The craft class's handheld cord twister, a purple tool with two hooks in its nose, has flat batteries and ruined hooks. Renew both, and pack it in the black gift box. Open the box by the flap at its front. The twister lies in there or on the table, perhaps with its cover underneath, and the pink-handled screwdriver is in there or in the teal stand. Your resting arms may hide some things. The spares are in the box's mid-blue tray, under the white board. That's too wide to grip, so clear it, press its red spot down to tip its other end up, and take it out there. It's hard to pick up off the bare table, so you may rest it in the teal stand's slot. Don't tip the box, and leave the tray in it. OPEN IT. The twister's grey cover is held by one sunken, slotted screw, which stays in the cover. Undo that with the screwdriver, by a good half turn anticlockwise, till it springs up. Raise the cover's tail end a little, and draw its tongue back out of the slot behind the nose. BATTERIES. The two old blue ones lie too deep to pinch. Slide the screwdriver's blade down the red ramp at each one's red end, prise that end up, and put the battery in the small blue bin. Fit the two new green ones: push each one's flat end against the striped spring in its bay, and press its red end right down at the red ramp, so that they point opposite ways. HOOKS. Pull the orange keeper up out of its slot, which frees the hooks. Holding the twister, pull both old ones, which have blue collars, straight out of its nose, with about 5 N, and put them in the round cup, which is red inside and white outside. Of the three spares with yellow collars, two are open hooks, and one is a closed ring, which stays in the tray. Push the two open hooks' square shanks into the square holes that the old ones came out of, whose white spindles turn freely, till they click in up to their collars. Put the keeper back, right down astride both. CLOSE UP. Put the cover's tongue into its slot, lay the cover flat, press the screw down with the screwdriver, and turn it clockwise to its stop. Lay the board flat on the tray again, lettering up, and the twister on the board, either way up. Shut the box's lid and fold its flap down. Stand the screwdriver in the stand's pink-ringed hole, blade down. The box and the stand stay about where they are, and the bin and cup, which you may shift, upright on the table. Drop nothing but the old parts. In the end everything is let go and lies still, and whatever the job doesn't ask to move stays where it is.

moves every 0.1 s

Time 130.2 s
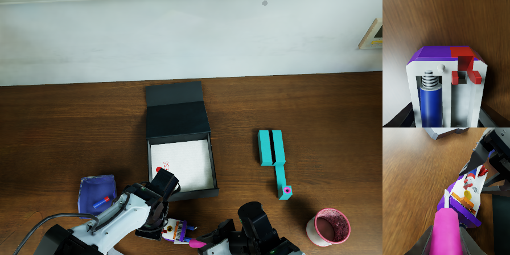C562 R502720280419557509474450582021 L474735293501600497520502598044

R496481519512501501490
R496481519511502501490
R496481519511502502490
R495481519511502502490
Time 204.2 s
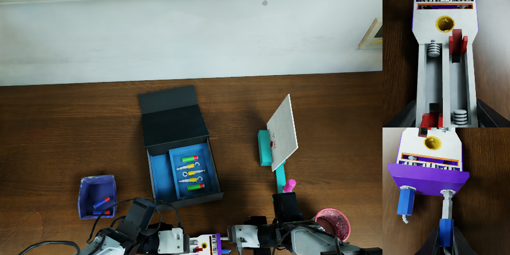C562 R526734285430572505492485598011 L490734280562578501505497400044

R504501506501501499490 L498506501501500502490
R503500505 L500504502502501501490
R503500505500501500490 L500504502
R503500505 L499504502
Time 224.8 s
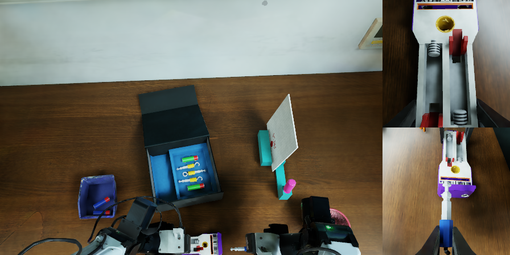C562 R535711276430572505498491600010 L491735281563578502503500400044

R555474520491525479491
R565481519487528475491
R570483517484531473491
R572485514482533472491
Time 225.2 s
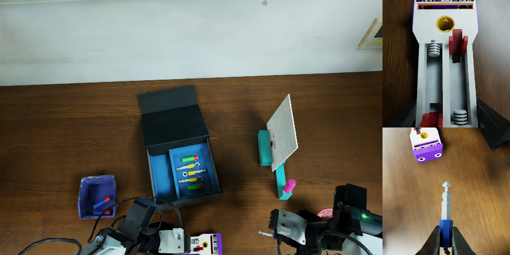C562 R552703283449585512527502596010 L491735281563578502503500400044

R573485512481534472491
R574485510481536472491
R576486510481537472491
R576487508481539472491
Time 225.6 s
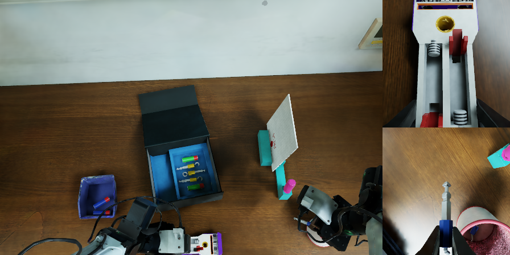C562 R573698288475596509559508580010 L491735281563578502503500400044

R568505506483535475491
R560523503485531477491
R541521500490521483491
R525512495493513489491
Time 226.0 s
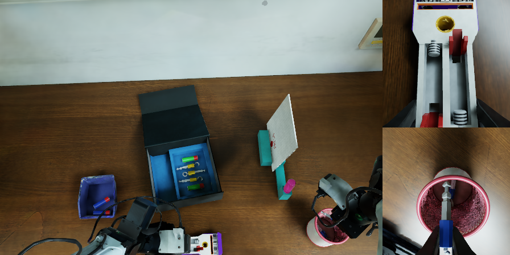C562 R587702292493600502579505562010 L491735281563578502503500400044

R513506493495507493491
R510505494496504495491
R508505495497503495491
R508505496497502496491
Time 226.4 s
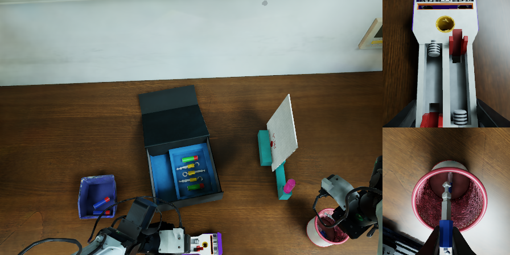C562 R589702291497600499582503557010 L491735281563578502503500400044

R506504496498502497491
R504502498
R502501499
R501501500
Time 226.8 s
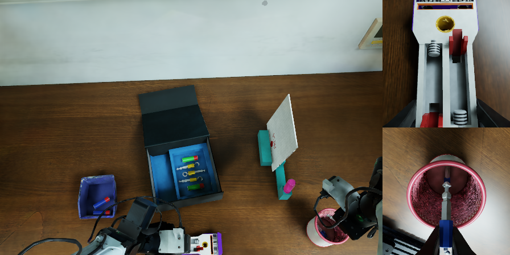C562 R590703290499600498583502556010 L491735281563578502503500400044

hold
hold
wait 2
R499507500
R500514499
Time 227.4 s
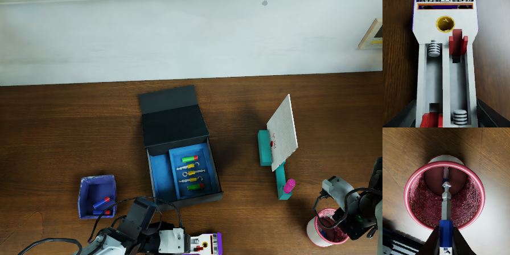C562 R591705290499600498583501556010 L491735281563578502503500400044

R499519497
R499520497
R499512498
R499505498
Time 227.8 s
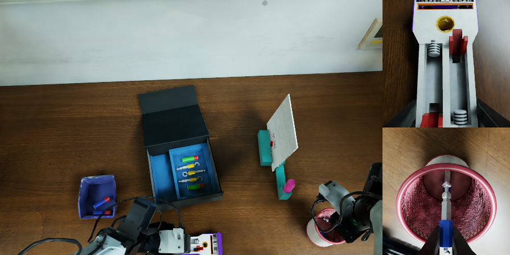C562 R591710290499600498583502555010 L491735281563578502503500400044

R499500500500499500517
R499499500500499500517
R499499500500499500513
hold
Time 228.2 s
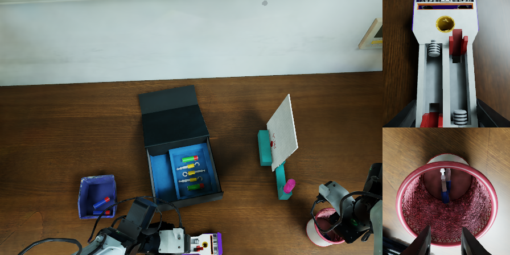C562 R591711289499600497583502555026 L491735281563578502503500400044

hold
hold
R490486505501495500495
R481472509501492501495
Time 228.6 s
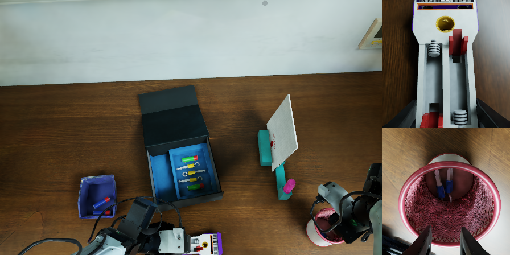C562 R589710289498600495582505557023 L491735281563578502503500400044

R471473517503488501500
R467478527508486500500
R462486524507487502500
R460488524507487503500
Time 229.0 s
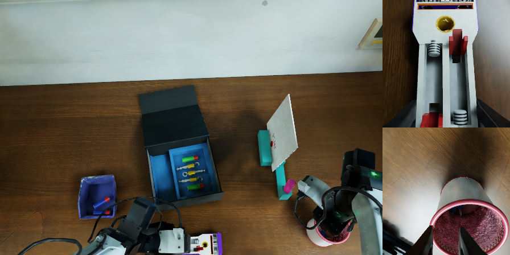C562 R578707293498600495571505570022 L491735281563578502503500400044

R459488525508487504500
R457489526508487504500
R470490521507492504500
R470491522506492504500
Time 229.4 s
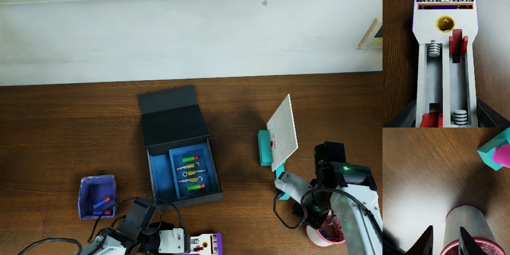C562 R567706297496600498560504580022 L491735281563578502503500400044

R465493523505491504500
R457495527505487505500
R468494521504492505500
R468495521504491505500
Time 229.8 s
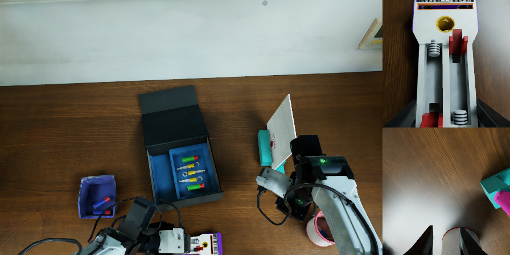C562 R557707302494600498549504587022 L491735281563578502503500400044

R463496523504490505500
R455498525505487506500
R466497519504491506500
R466497519503491506500
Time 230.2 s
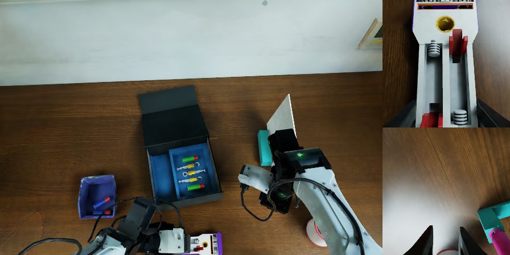C562 R547708306491600499537504593022 L491735281563578502503500400044

R462497522503489506500
R454499525504485506500
R465497518503489506500
R465496518503488506500
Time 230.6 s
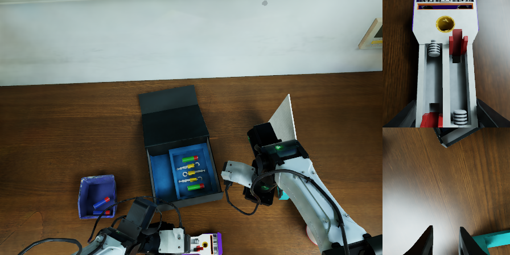C562 R537710310489599498526505596022 L491735281563578502503500400044

R461496521503486506500
R452499523503483507500
R463498517503487506500
R463500517503488506500
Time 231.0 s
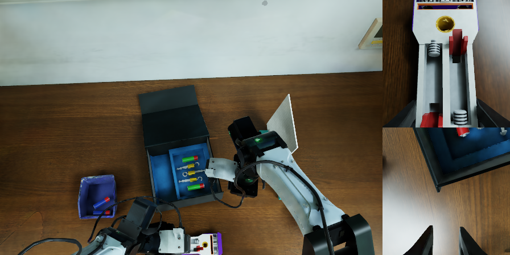C562 R526712315486599497513505599022 L491735281563578502503500400044

R460500519503486506500
R452504522502484507500
R464503515501487506500
R464504515502487507500
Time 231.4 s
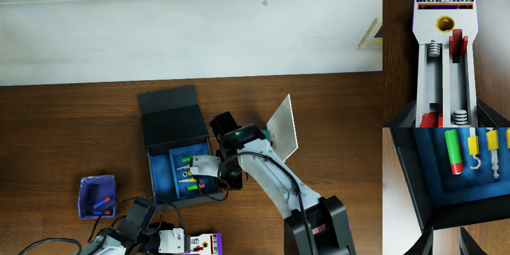C562 R517715319484599495501505600022 L491735281563578502503500400044

R462504517502486507500
R457505518502485507500
R463506514501487506500
R469505511501489506500
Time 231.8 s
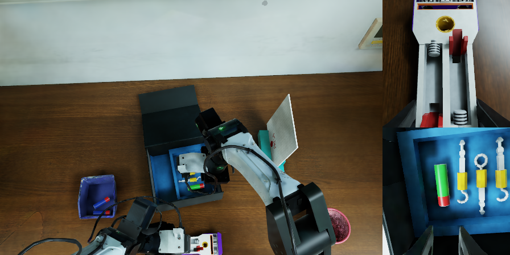C562 R508718323481598494490504599022 L491735281563578502503500400044

R474505510501491506500
R476505508501492505500
R477504507501493505500
R480501507502494505500
